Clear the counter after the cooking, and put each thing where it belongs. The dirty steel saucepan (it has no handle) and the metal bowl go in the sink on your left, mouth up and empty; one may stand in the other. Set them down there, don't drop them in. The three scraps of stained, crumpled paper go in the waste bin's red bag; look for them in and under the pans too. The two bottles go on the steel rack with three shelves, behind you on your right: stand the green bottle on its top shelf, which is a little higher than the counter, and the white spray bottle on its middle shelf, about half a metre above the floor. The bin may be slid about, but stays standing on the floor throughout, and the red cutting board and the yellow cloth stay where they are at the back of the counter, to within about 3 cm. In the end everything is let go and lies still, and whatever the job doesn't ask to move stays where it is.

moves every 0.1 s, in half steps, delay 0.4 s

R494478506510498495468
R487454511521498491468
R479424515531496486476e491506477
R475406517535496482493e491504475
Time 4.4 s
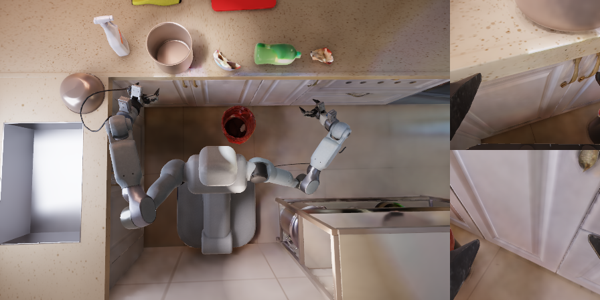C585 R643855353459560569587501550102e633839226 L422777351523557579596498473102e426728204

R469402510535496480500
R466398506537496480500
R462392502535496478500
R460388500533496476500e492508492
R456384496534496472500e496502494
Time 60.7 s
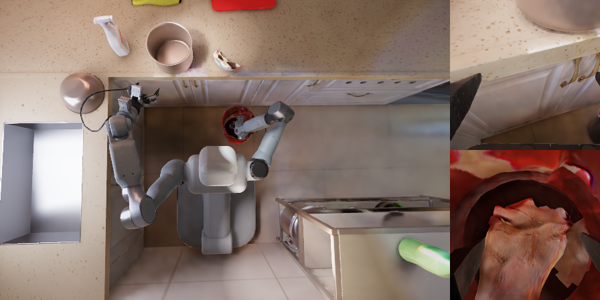C585 R545956335500596529600500502090e595808324 L422777351523557579596498473102e426728204

R499382486
R499378482
R497378478e555418447
R497378478e562428437
R488384493506484508500
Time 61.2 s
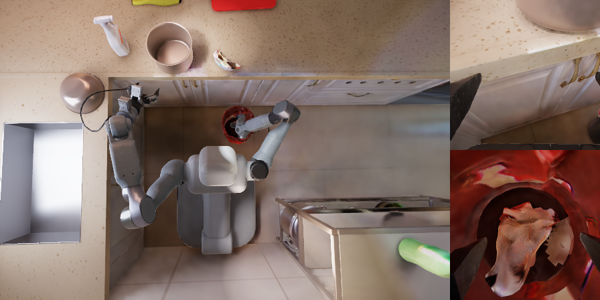C585 R546936334500596529600499501090e601793319 L422777351523557579596498473102e426728204

R487388513511470513500
R497390518511466511500
R495388518513466511500
R491382524515468511500
R491380522516468509500
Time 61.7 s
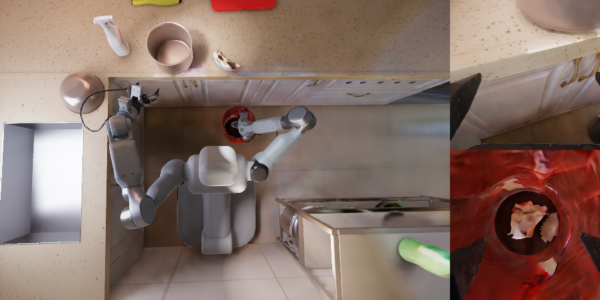C585 R545910331495595530600502509090e613776306 L422777351523557579596498473102e426728204

R489376525516470507500
R487376525516474507500
R482374527518476507500e526496401
R483374525518478507500
R485374525520480507500
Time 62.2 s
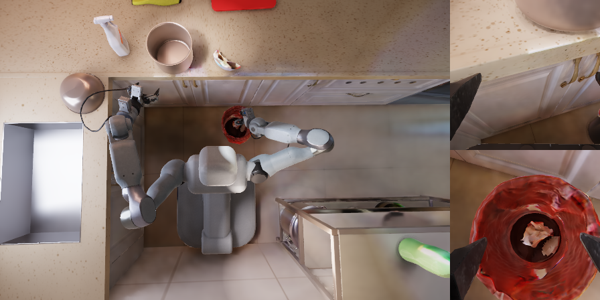C585 R543883335477591535591507540090e628763277 L422777351523557579596498473102e426728204

R485374523520482507500e496478428
R483376519518486507500e482458435
R491376520518488503500
R487376517516488503500
R483370519518488505500e461444442
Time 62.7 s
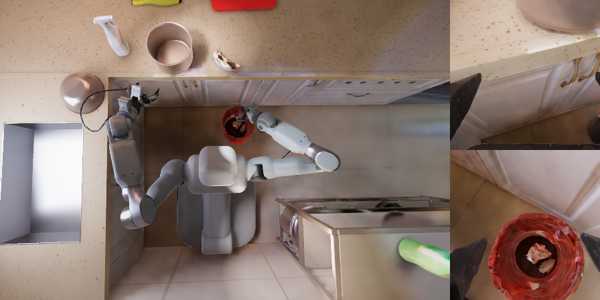C585 R538853339464584540580506559090e634762254 L422777351523557579596498473102e426728204

R489372521518492503500
R495376520516494503500
R491376520514492503500e445444451
R491372524514492503500e438440458
R496376532510494503500
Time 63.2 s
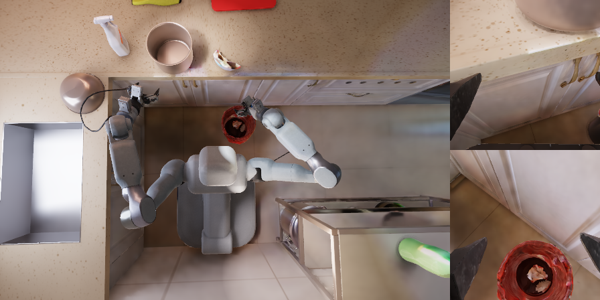C585 R534823342455577545572502569090e627751240 L422777351523557579596498473102e426728204

R498378536508496502500
R493382550506494502500e435442510
R493390560504494500500e432442530
R494406576502494500500
R491416580500492502500
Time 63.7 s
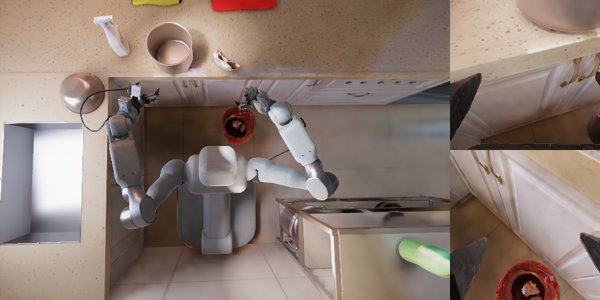C585 R532793346449571548567498574090e615739232 L422777351523557579596498473102e426728204

R489432588498490502500e435456588
R487438595496488502500e420458600
R498468566496496498500
R506492532
R502500504
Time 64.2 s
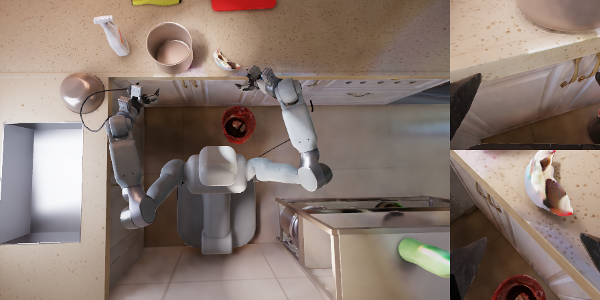C585 R529769361444570545562499579090e602728242 L422777351523557579596498473102e426728204

hold
hold
hold
hold
hold
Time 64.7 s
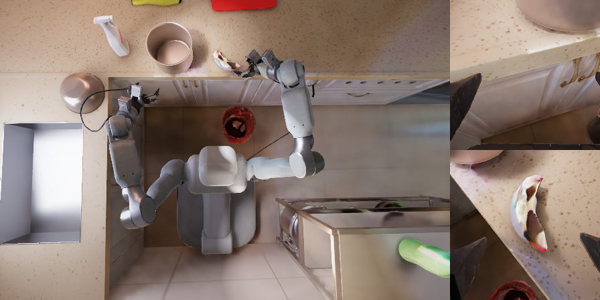C585 R528763371443571542559500581090e592722253 L422777351523557579596498473102e426728204

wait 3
R480508503
R457514508500502500500
R445534513500504500500e444478503
R445546519e434476506
R465552522498506498500
R468552526
R464558526
R465554522
R467548518
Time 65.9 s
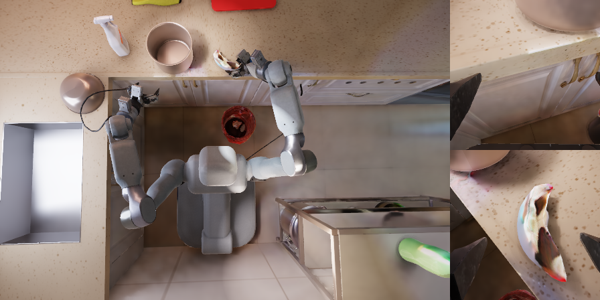C585 R518769375444570544561500579090e583719255 L422777351523557579596498473102e426728204

R467542520
R477528511500498500494
R490510501500498500494
R496498498500500500488
R496498498500500500488
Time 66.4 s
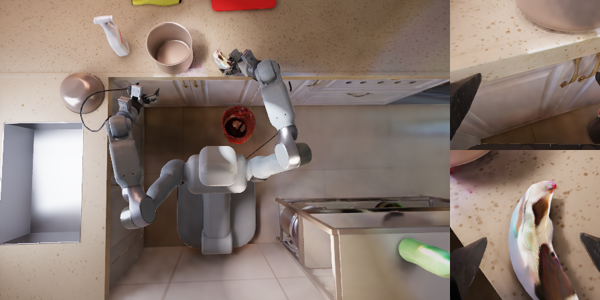C585 R511781382445571544563500578090e578719261 L422777351523557579596498473102e426728204

R496496498502500500488
R496496500502500500488
R496496498500500500488
R498498500500500500488
R498498500500500500488
